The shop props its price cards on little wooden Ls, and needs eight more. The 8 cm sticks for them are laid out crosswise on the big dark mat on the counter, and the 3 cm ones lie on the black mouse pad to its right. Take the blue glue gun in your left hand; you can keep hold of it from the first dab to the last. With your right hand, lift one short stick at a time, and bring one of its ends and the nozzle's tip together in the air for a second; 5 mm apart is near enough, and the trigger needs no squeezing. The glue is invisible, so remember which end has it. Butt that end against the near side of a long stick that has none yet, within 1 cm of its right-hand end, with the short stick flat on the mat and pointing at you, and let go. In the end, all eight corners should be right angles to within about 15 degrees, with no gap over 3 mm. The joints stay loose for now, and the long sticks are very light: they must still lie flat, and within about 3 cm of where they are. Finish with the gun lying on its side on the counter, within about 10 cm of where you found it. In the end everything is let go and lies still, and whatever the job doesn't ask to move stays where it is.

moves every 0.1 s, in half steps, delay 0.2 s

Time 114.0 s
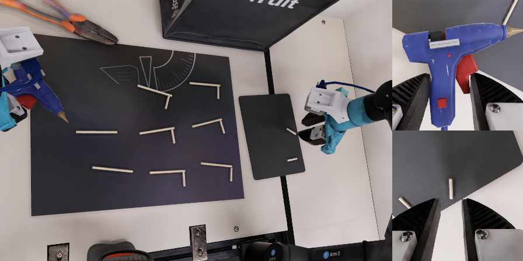C562 R655669300499600498537502593023 L493667295540592503551481416045

R498554498
R500556500500504500500
R500542500
R500532500
R498520500
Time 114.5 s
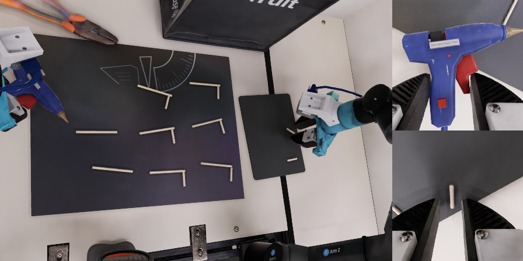C562 R655677300499600497537503593023 L493667295540592503551481416045

R498512500
R496512496500502500476
R496512496500502500476
R497510494498502500488
R497510494
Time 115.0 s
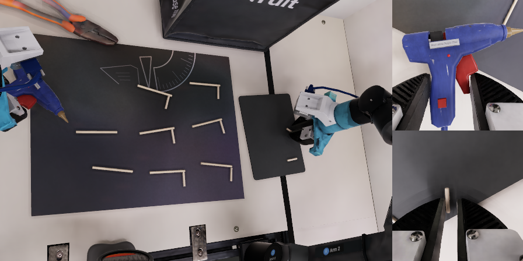C562 R655678300500600498537502593003 L493667295540592503551481416045

R495510491
R495510491
R495476493
R495444491
R497448494
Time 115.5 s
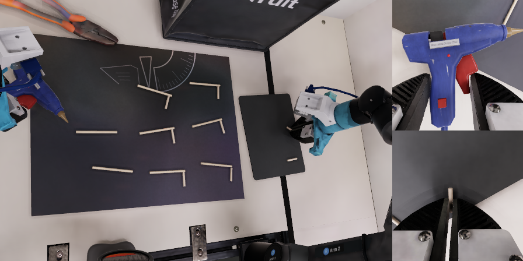C562 R655678300500600498538502592003 L493667295540592503551481416045

R500456500
R501474506
R501482506
R501482506
R501482506
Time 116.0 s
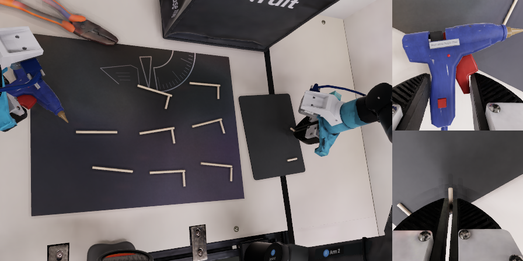C562 R654673298498600496538505592003 L493667295540592503551481416045

R501484506
R502490504
R500494502
hold
hold
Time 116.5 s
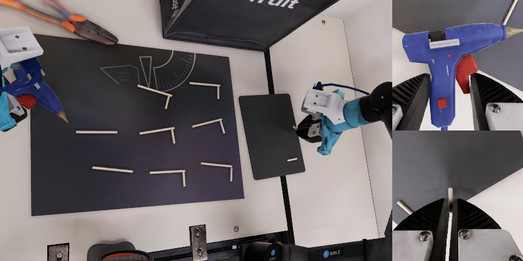C562 R655671299499600497539503592003 L493667295540592503551481416045

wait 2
R472500495502504502498
R441498489504506504498
R435498489504506504498
R427502488505508507498
R419502489507512507498
R411502488507514509498
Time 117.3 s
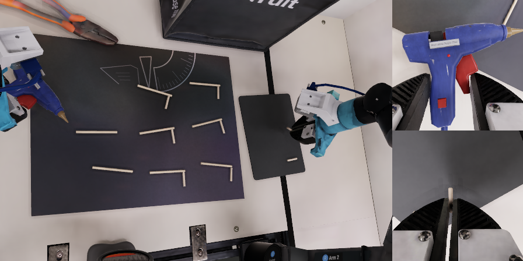C562 R646670297498600498540503592003 L493667295540592503551481416045

R436502493505510507498
R436502493505510507498
R430502492505512507498
R415500489507514509498
R437502491505510509498
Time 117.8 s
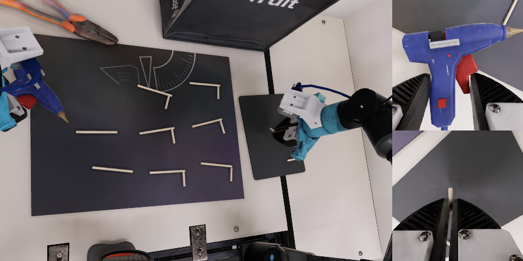C562 R632669295496600501546501589003 L493667295540592503551481416045

R437502491505510509498
R431502490505512509498
R415500489507514509498
R436502493505512507498
R436502493505512507498
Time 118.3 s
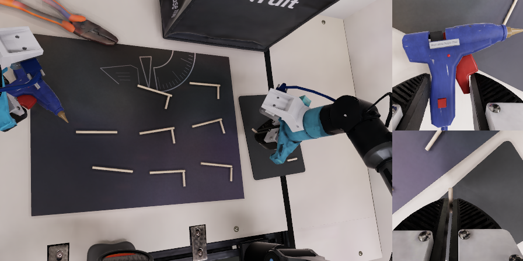C562 R617668292492600505551500586003 L493667295540592503551481416045

R431502490505512509498
R415500487507514509498
R439502491505510507498
R438502493505512509498
R432502493505512509498
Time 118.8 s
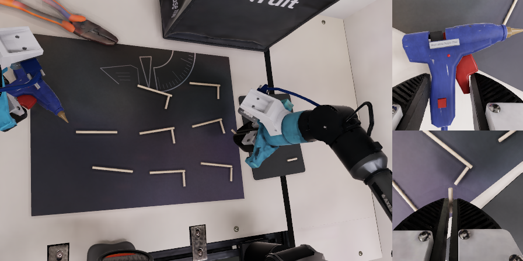C562 R603667290489599509556499583003 L493667295540592503551481416045

R415500489507514509498
R439502491505510507498
R441500491505510507498
R434500493505510507498
R421500489507512507498
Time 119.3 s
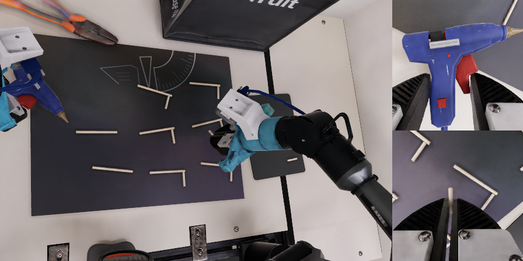C562 R590666288485598512562499579003 L493667295540592503551481416045

R442500496508510505498
R442500500508510505498
R432500500507510507498
R416500499507512507498
R437502501505510507498
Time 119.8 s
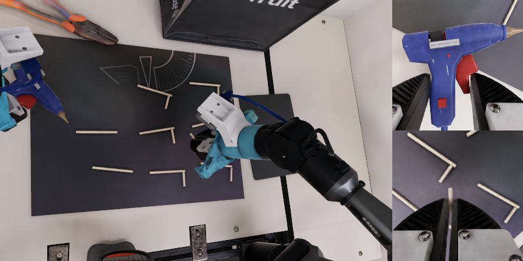C562 R576665285483597517566499575003 L493667295540592503551481416045

R437504501506510505498
R432504498506510505498
R416502497507512507498
R438502499505508507498
R436504499505508507498
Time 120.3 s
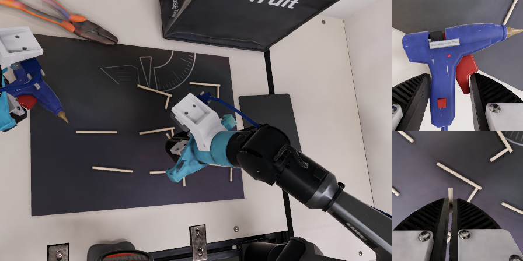C562 R562665283482596521572498570003 L493667295540592503551481416045

R428504498507508507498
R414502495507510507498
R436502499505508507498
R436504499505508507498
R428504496506508505498
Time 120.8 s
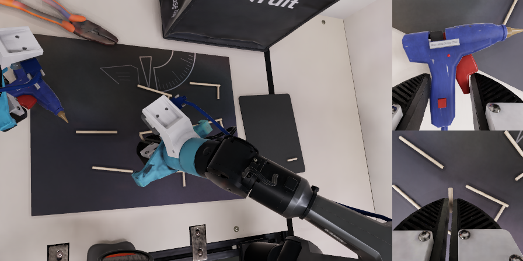C562 R548664280479594526576499565003 L493667295540592503551481416045

R414504493507510507498
R438504495506508505498
R442506496504506502498
R440508499502506500498
R436508499502506500498
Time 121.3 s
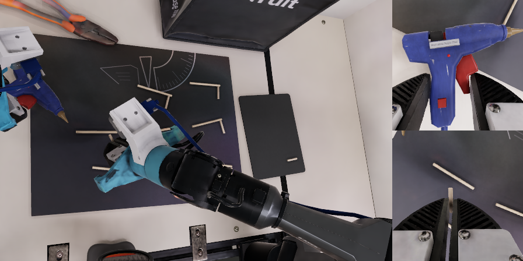C562 R535663279477592530579500561003 L493667295540592503551481416045

R446508498
R457510503
R467510508
R473512511
R477512511
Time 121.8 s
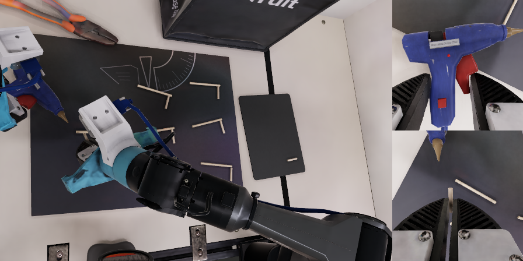C562 R523662279476592532581500559003 L493667295540592503551481416045

R481512510
R483512508
R485512508
R487512511
R487512511
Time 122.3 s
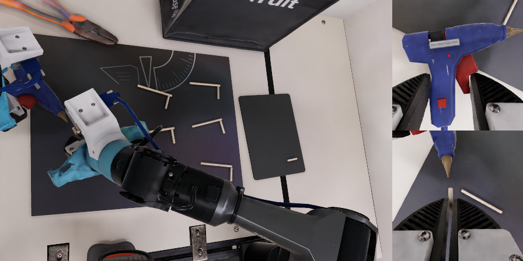C562 R519663281477592532581500558003 L493667295540592503551481416045

R491512505
R496512504
R500514502
R500514502
R500512502
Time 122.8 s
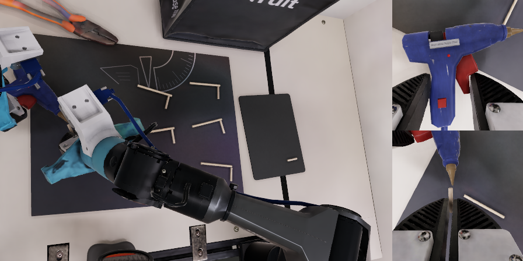C562 R518662282477592533581500558003 L493667295540592503551481416045

R500514502
R500510502
R500506502
hold
hold
hold
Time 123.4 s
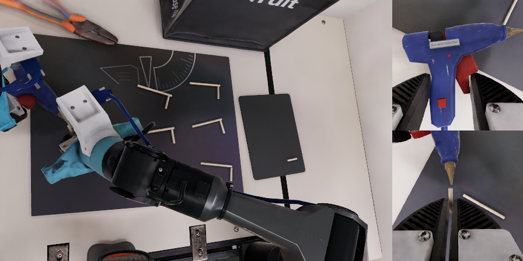C562 R518664282478592532581499559003 L493667295540592503551481416045

hold
R498498504
R499496508
R497496508
R498498504
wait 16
R519500490498504500498
R538502480496508500498
R554506470488520497498
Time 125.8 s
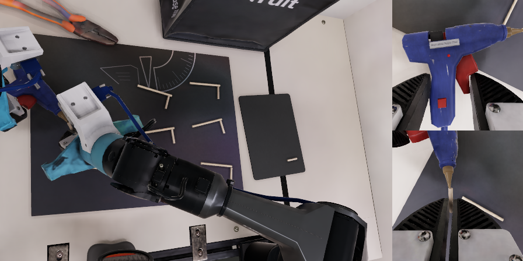C562 R518664283478592532581499559003 L493667295540592503551481416045

R556504464482530496498
R557506460479538494498
R561512454475542491498
R564516453473542491498
R564516451473542491498
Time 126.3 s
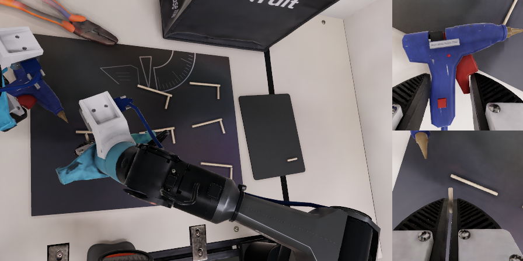C562 R528666277486596525590502543003 L493667295540592503551481416045

R562514451473542491498
R564514453473542491498
R563514457473542489498
R563514457473542489498
R550508467481530492498
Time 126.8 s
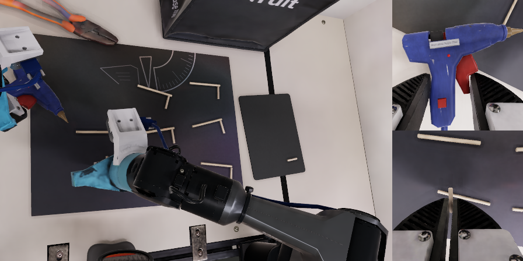C562 R537670268495599511599503516003 L493667295540592503551481416045

R543512471487524494498
R539514474491518495498
R537516476491516495498
R532514479490514497498
R521506488494510499498
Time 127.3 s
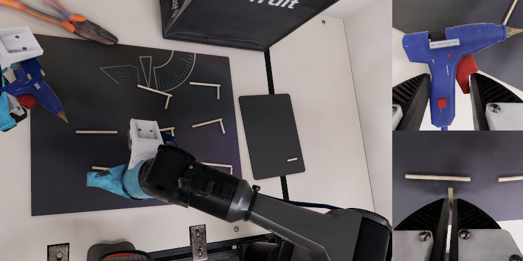C562 R545673262501600501600499500003 L493667295540592503551481416045

R514506498498508500498
R510508503
R509512505
R511516505
R511520505
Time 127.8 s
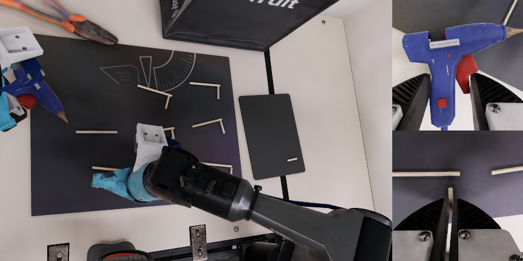C562 R546675261501600499600499497003 L493667295540592503551481416045

R511518505
R512514501
R514510500
R514508498
R514508498
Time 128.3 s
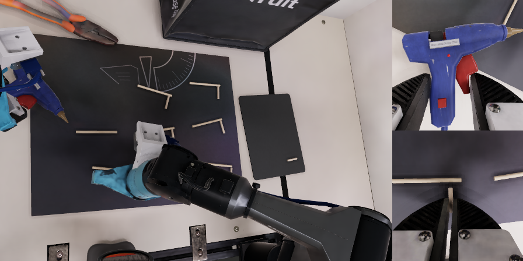C562 R546676262500600500600500496003 L493667295540592503551481416045

R512508499
R510506499
R506504499
R504502498
hold
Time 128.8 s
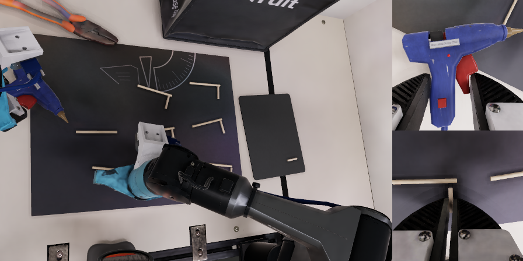C562 R547677262501600499600499495003 L493667295540592503551481416045

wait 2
R502502504
R503502506
R503502508
R503502508
R501502506
hold
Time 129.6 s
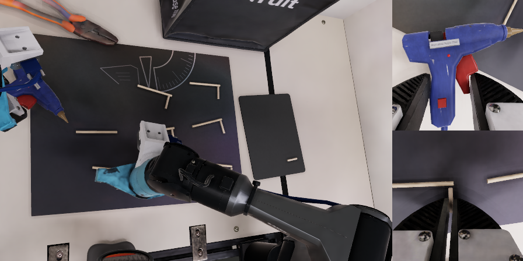C562 R548677263501600499600498494003 L493667295540592503551481416045

hold
hold
hold
R496500502500492500498
R496500504500488500498
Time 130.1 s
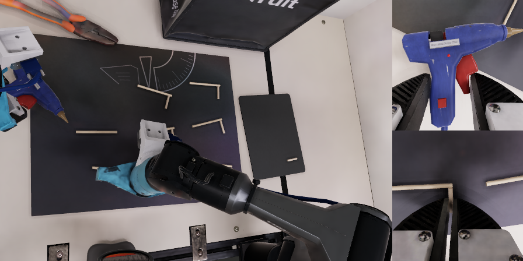C562 R548678263501600499600498495003 L493667295540592503551481416045

R496498504500490500498
R496496502500494502498
R496498502
R496498502
R496498502
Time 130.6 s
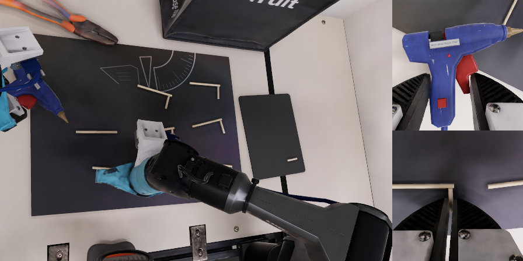C562 R548678263502600499600498500003 L493667295540592503551481416045

R496498500
R496498500
R496498500
R498498502
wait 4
R500498500500500500514
R500498500500500500510
R500498500500500500506
hold
hold
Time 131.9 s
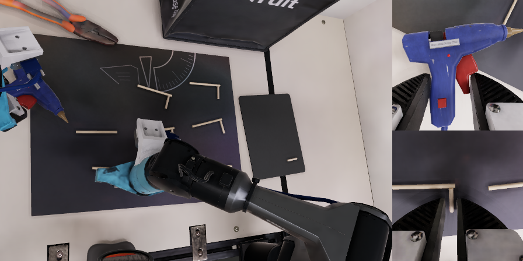C562 R548678264501600499600499500012 L493667295540592503551481416045

hold
R508476501500500500512
R516452502500500500512
R546454507500512500508
R571466510500522498500
R580484509498526498500
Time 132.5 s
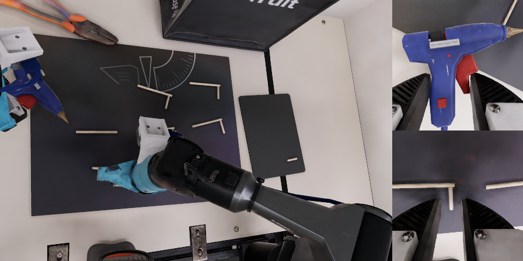C562 R549673265500600499600500499023 L493667295540592503551481416045

R588496508498532496500
R590498508498534498500
R580498509500532498500
R579498511500534500500
R581498513502534500500
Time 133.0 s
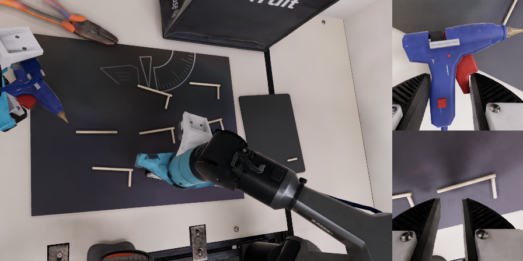C562 R566671267501600498598498479023 L493667295540592503551481416045

R575498510500532500500
R577500511500532500500
R581500511500534500500
R578500509500532500500
R580500509500532500500
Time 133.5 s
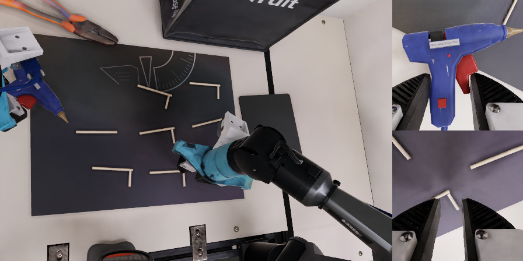C562 R582670270501600498591499458023 L493667295540592503551481416045

R582500509500534500500
R576500508500532500500
R576500508500530500500
R580500509500530500500
R576500506500528500500
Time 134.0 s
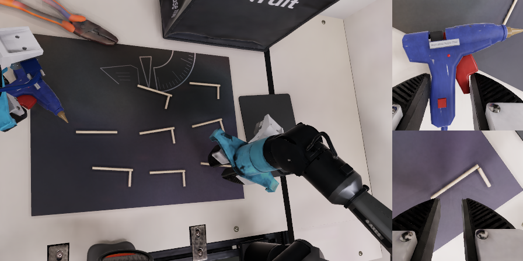C562 R598669273500600498578499437023 L493667295540592503551481416045

R578500505500530500500
R582500505500532500500
R574500504500528498500
R576502504498528498500
R580502507498530500500
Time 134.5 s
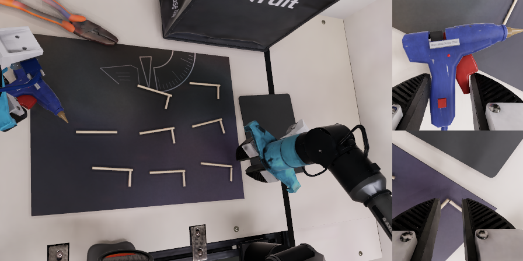C562 R614669276499600499561500421023 L493667295540592503551481416045

R574500506498528500500
R576500508500528500500
R577502511498530500500
R573502510498528500500
R569502510498528500500
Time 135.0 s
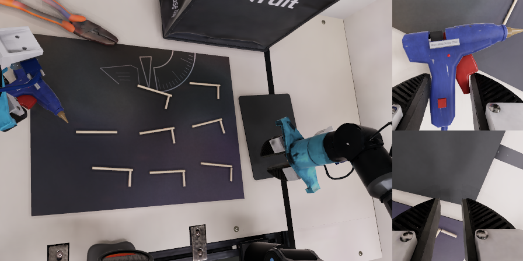C562 R630669279499600500543500410023 L493667295540592503551481416045

R561502509498524500500
R556504506498522500500
R546504505498518502500
R532504502498512502500
R524502503498506502500
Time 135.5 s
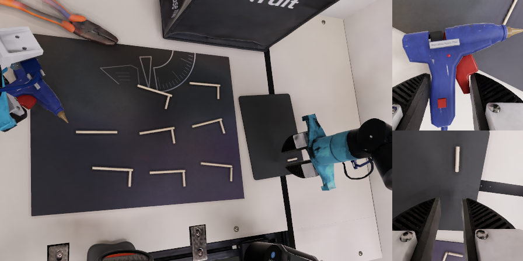C562 R643668281500600501526501403023 L493667295540592503551481416045

R520502500
R518504500
R516504498
R514504498496502502500
R514504498
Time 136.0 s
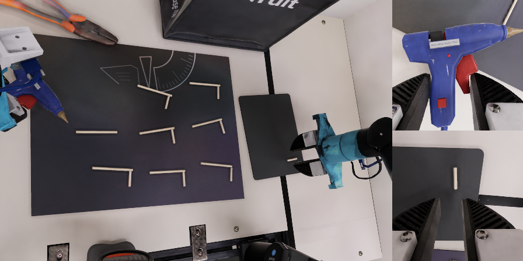C562 R648668282499600501523501403023 L493667295540592503551481416045

R514504498
R509504495
R503504494
R499504494
R497504494
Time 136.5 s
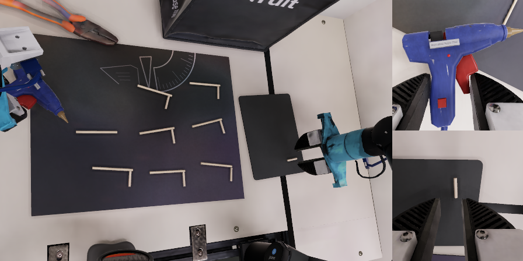C562 R651668283500600501522501402023 L493667295540592503551481416045

R497504494
R497502494
R498502496
hold
hold
hold
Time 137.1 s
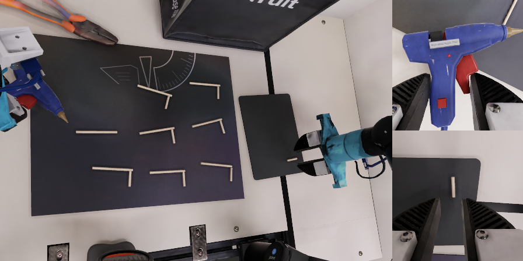C562 R651669282499600499522500402023 L493667295540592503551481416045

R500520500
R502540498
R502552498500498498500
R504554500
R504542502
R504532502
R504518502
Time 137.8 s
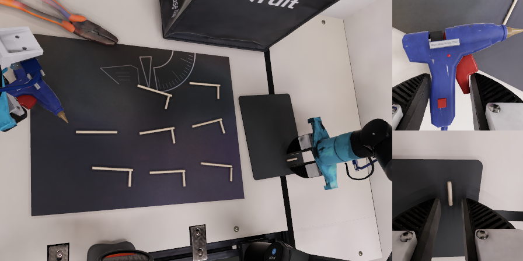C562 R650677281498600498522498402023 L493667295540592503551481416045

R502510500
R502510500502498500476
R502510500500498500476
R500510496500500500488
R501510494
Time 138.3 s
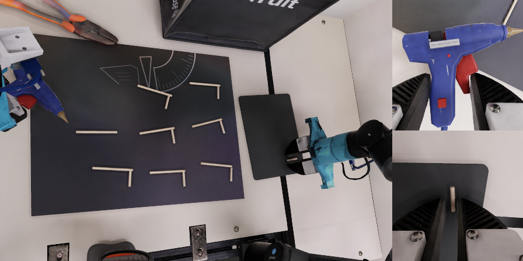C562 R651678283499600500523500403003 L493667295540592503551481416045

R499510492
R499510492
R499478492
R499446492
R501448494
R502458500
R504476504
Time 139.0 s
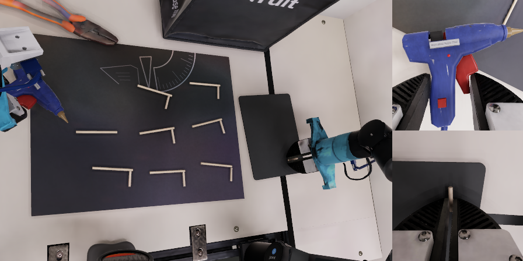C562 R650674281498600498523499403003 L493667295540592503551481416045

R503484506
R503484506
R503486506
R502492502
R502496500
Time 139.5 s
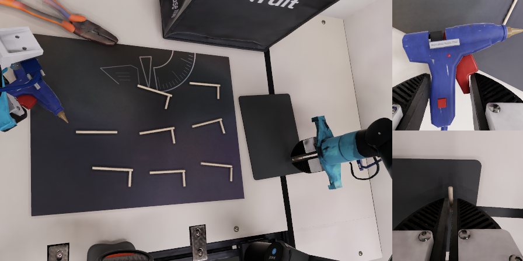C562 R651672282498600499523500403003 L493667295540592503551481416045

hold
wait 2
R470498499502490498498
R440496499504480498498
R442498498502482498498
R436502495504476496498
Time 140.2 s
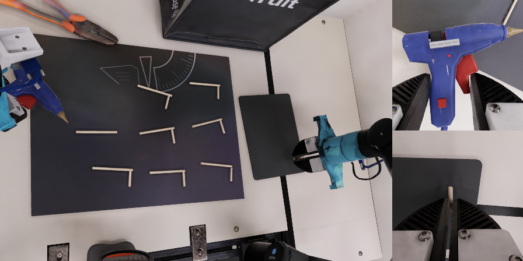C562 R647670282499600501527501404003 L493667295540592503551481416045

R428502496506468497498
R440502495506472497498
R436500499508470497498
R430500500510466497498
R440502499508470497498
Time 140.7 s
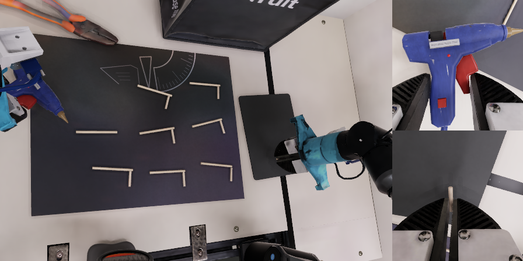C562 R634669281500600504544503410003 L493667295540592503551481416045

R436502499508468497498
R428500498511466495498
R440500499509472495498
R436500499510470497498
R430500500510466497498
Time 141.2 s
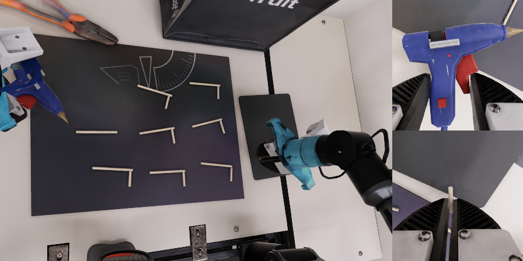C562 R619668280500600510564507424003 L493667295540592503551481416045

R440502499508470497498
R436500499508470497498
R430500498511466495498
R440500499510470497498
R433500503510470497498
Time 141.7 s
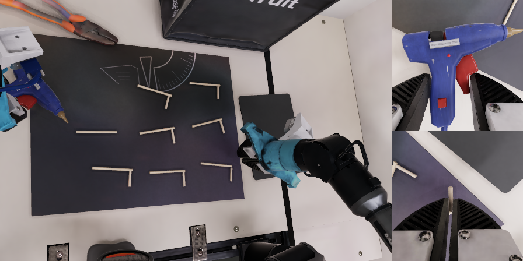C562 R606668280500599515580509440003 L493667295540592503551481416045

R427498502510466497498
R437498503510472497498
R431500504510468497498
R423502506510466497498
R433502505508470497498
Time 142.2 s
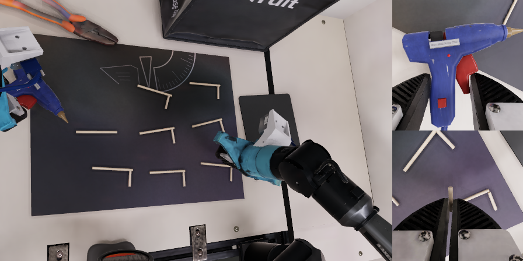C562 R594666279498598521591511459003 L493667295540592503551481416045

R429500506508468497498
R421500503508464497498
R433502503508470497498
R427502502508468497498
R421502503510464497498
